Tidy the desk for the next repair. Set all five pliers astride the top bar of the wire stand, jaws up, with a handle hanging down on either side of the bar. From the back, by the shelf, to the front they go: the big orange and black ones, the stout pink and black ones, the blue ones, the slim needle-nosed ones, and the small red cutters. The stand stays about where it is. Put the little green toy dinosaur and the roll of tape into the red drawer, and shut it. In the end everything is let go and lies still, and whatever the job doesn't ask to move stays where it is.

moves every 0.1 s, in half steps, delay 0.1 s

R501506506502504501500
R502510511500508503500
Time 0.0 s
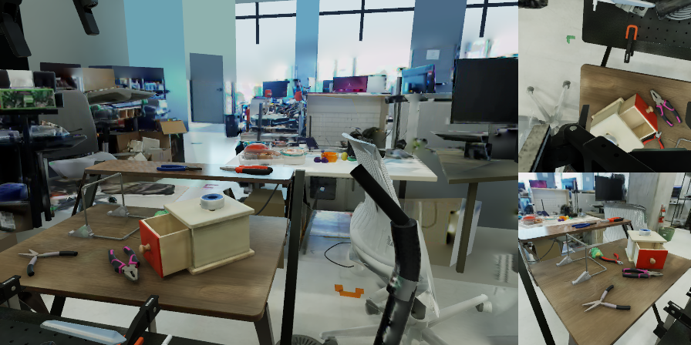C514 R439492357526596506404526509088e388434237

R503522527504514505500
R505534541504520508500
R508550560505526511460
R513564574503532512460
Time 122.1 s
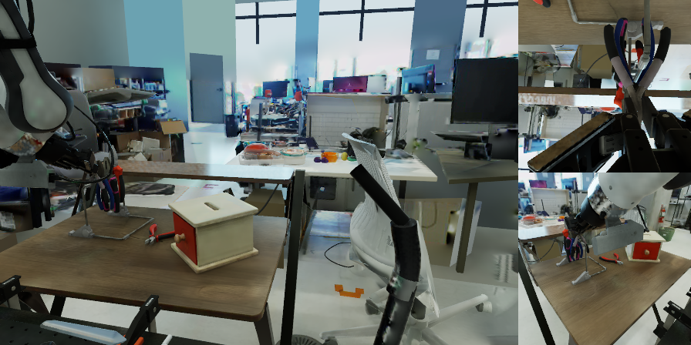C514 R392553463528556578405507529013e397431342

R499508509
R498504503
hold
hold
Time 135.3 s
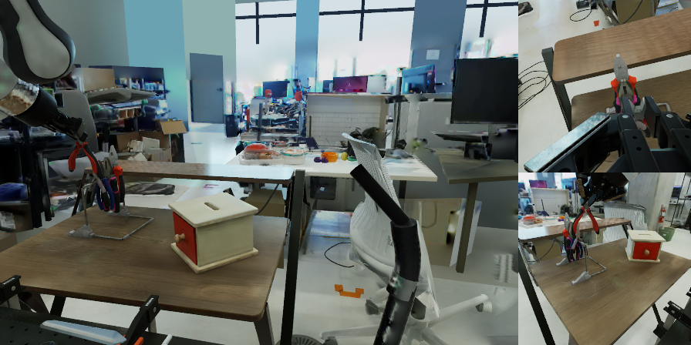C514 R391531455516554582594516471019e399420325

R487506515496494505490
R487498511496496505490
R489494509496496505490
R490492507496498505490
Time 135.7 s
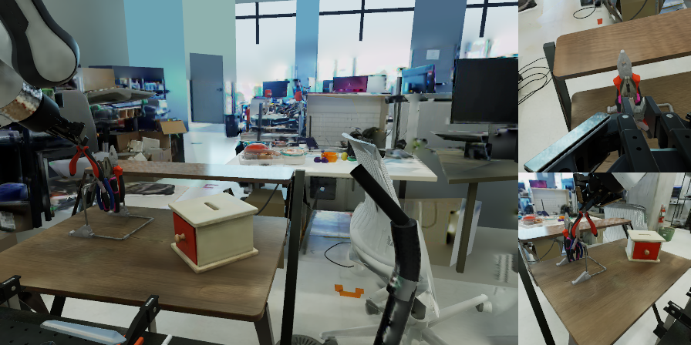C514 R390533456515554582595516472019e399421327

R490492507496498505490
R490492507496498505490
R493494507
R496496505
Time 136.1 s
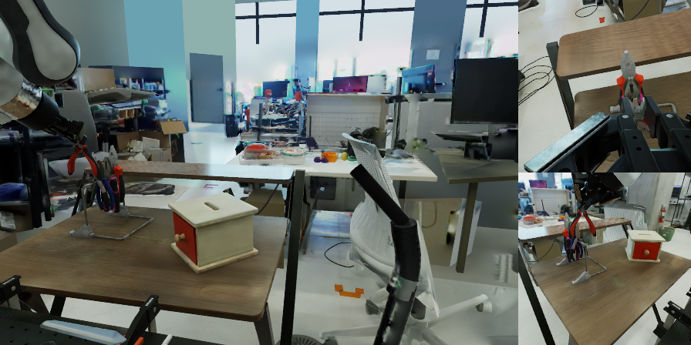C514 R389532457513555582595517473019e399421327

hold
hold
R503504500
hold
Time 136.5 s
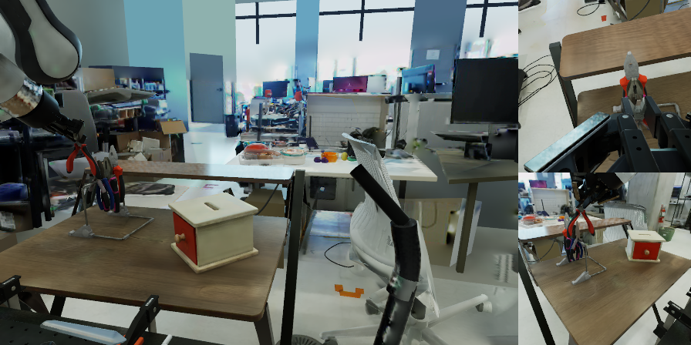C514 R389532457513556582595518473019e399421328

hold
hold
hold
hold
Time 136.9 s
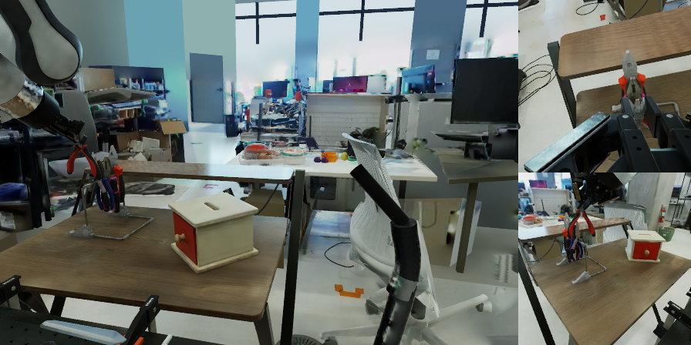C514 R389532457513556582594518472019e399421328

hold
hold
R500500500
R499502502
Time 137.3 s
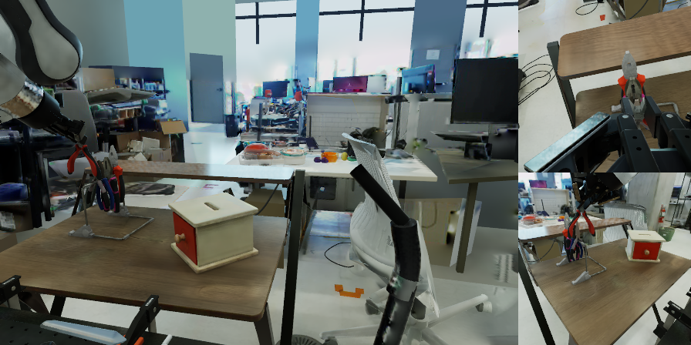C514 R389532457513556582595517473019e399422328

R502508504503498500490
R503514507
R503526510
R504534515506500499490
R504546518506500499490
R503552520507500500490
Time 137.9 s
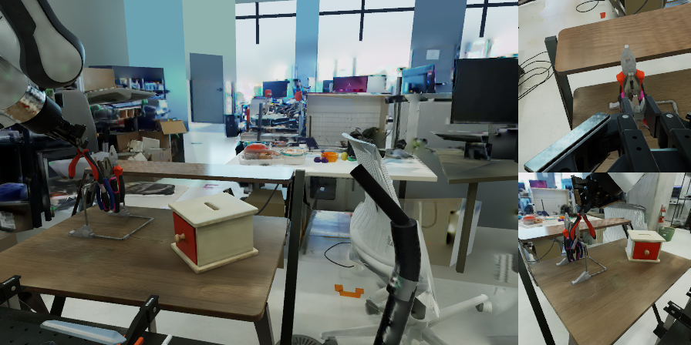C514 R390537457513557581595515474019e398423330

R500558520507500500490
R499558519508502503490
R497554518508502503490
R497548518508500503490
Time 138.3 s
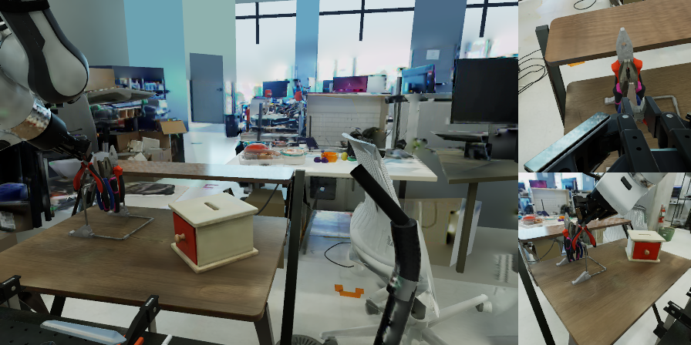C514 R391546458514557581595514474019e397426335

R495536516508500503490
R495528516508500503490
R495516514509500504490
R493508513509500504490
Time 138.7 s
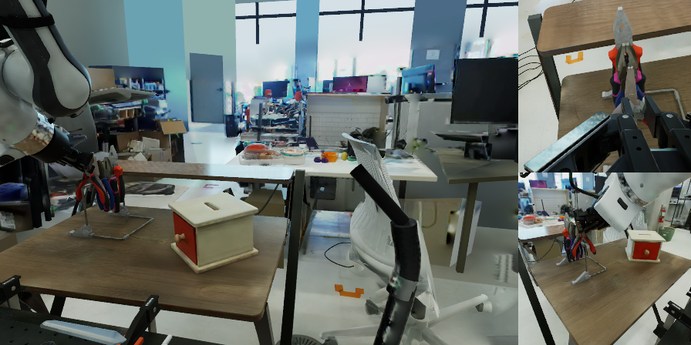C514 R391552459514557581595514474019e397429339

R495500511509500504490
R495496511508500503490
R495494511508500503490
R496494509508500503490
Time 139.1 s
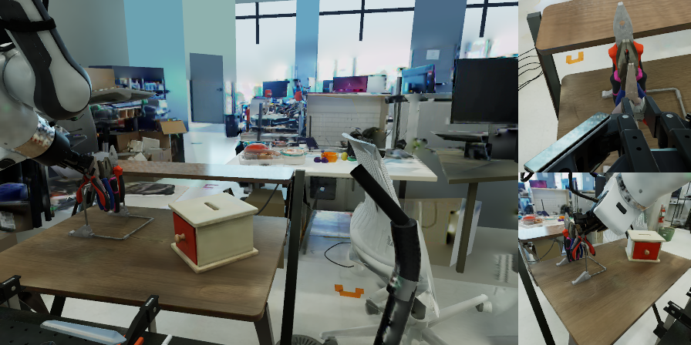C514 R391552459514556582595515474019e397429340

R495498506506500505490
hold
hold
hold
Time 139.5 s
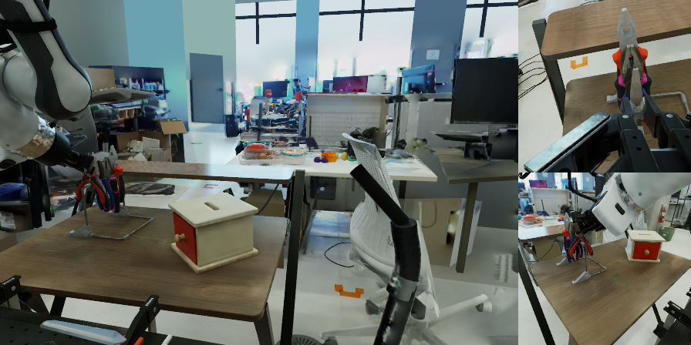C514 R390552460513554583595517474019e397429340

hold
hold
hold
R501498498500500497520
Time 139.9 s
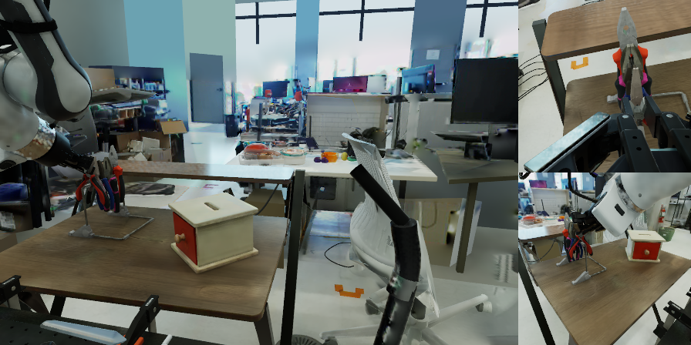C514 R390552461513554583595517474019e397430340

R501498498500500497520
R501498498500500497520
R500500497498500499511
R500500497
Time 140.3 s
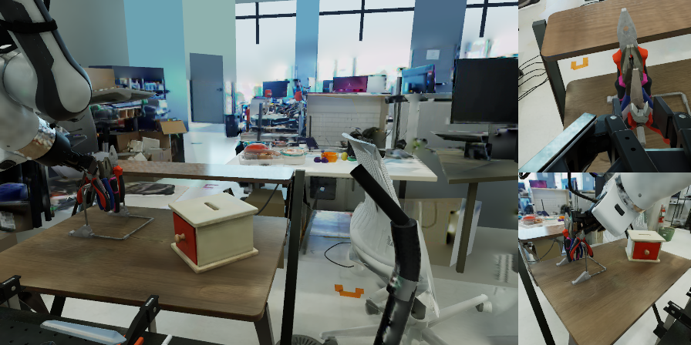C514 R390552461513554583595517474039e397430340

hold
hold
hold
hold
hold
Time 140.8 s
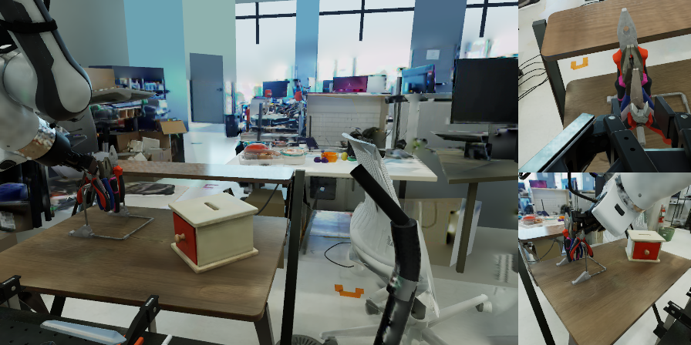C514 R390552461513554583595517474038e397430340

hold
hold
R499496494
R500494493
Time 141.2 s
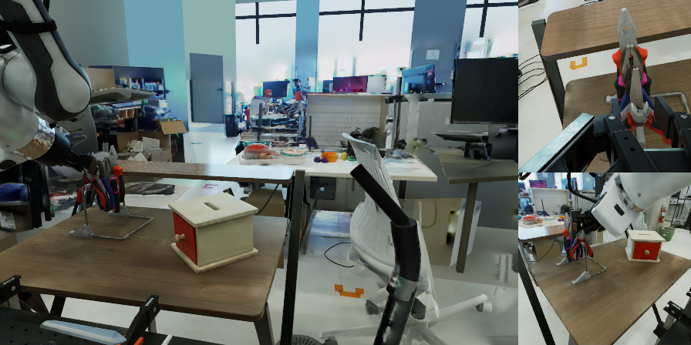C514 R390552461513554583595517474038e397429340

R499486487
R499480482
R497468473
R497460466
R496448458
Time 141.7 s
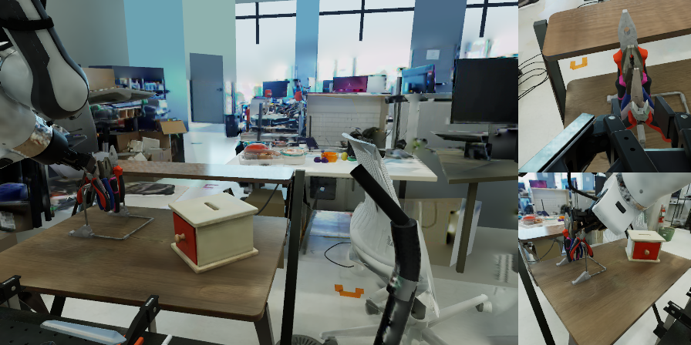C514 R390550459513554583595517474038e397428338

R496440450
R497436446
R498434442
R499438443
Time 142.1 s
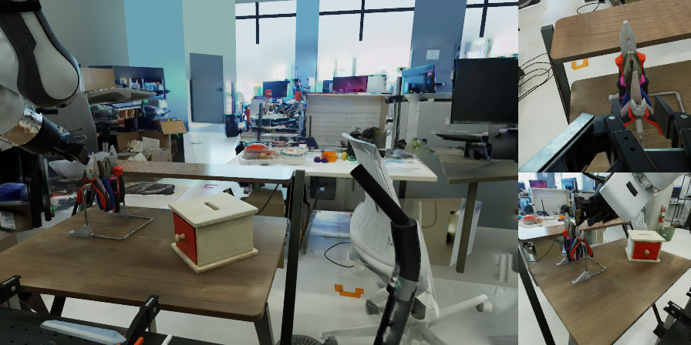C514 R388542453513554583595517474038e398423330

R500442446
R500448453
R499456457
R500466466
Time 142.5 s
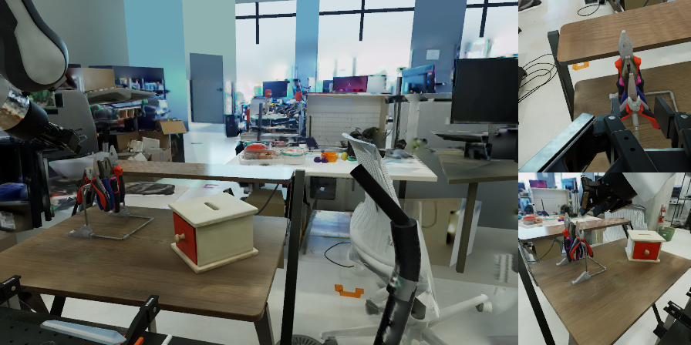C514 R388534447513554583595517474038e399419322

R501474471
R502484480
R502490487
R503494492
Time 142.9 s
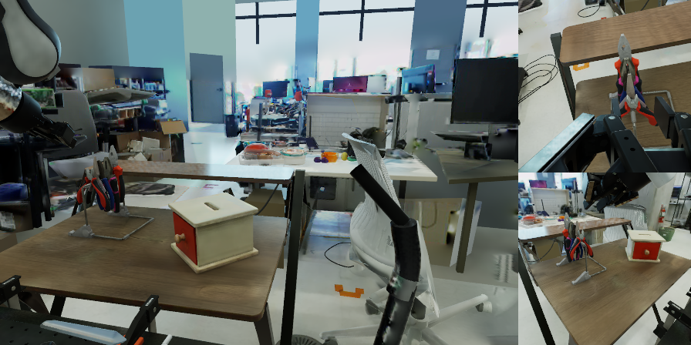C514 R387532445513554583595517474038e400417318

R502496494
R504496495
R502496494
R504496495
R501496496
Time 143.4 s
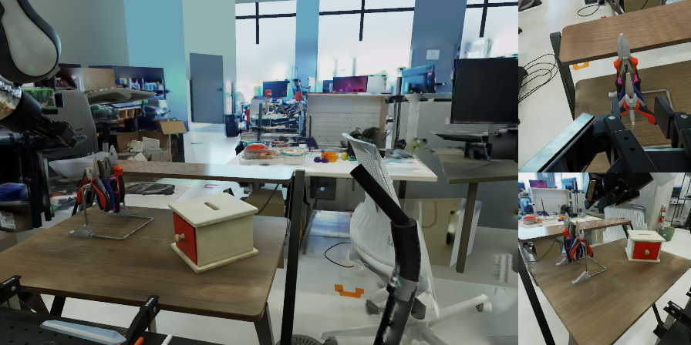C514 R388532444513554583595517474038e400417318

hold
hold
hold
hold
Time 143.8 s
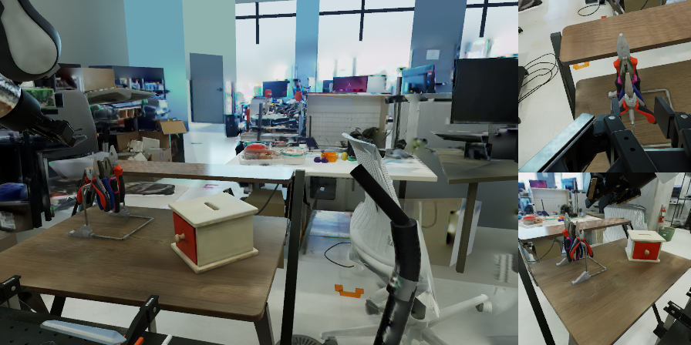C514 R388531444513554583595517474038e400417317

hold
hold
hold
hold
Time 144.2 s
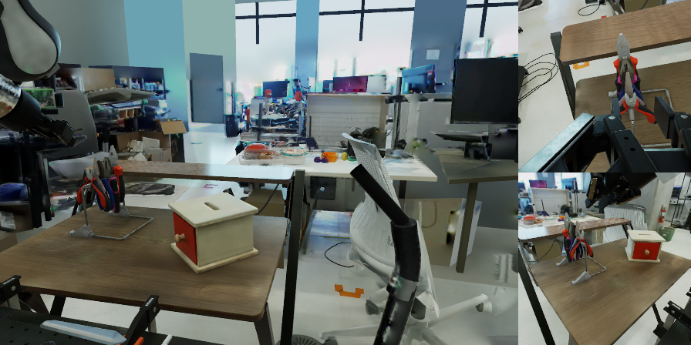C514 R388531444513554583595517474038e400417317

hold
hold
hold
hold
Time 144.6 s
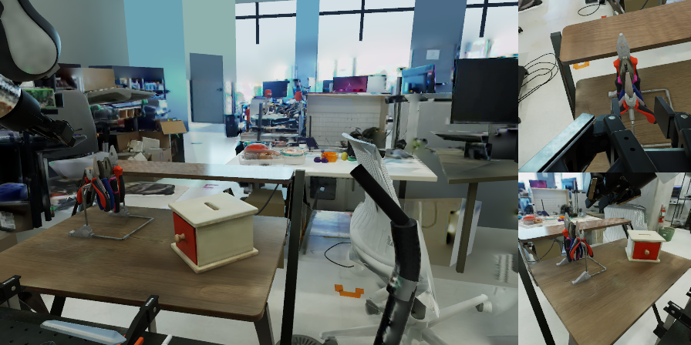C514 R388531444513554583595517474038e400417317

hold
hold
hold
hold
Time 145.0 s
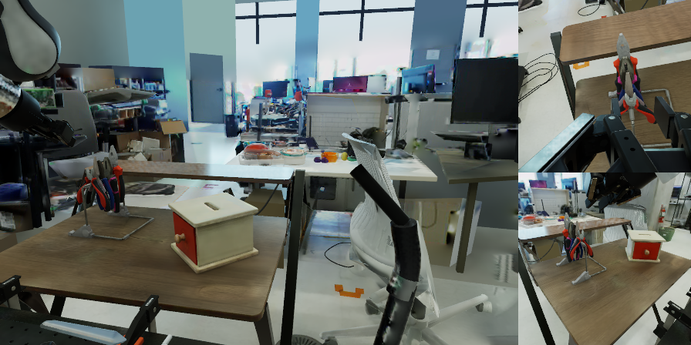C514 R388531444513554583595517474038e400417317

done
